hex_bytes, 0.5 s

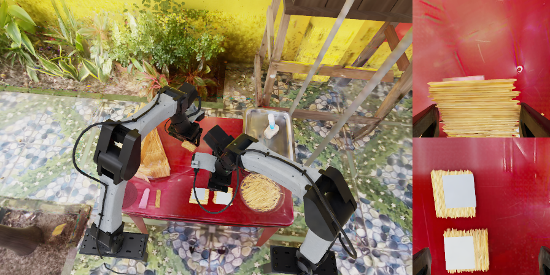R 43 818 321, -28 96 2, 14 2 99, 86. L -45 833 471, 24 97 -9, 85 -25 -47, 65. Camera 919, 2 86 50, 100 -2 0

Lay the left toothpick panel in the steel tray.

8049BA538831DED82B1D0719A4E65F1F6964636629
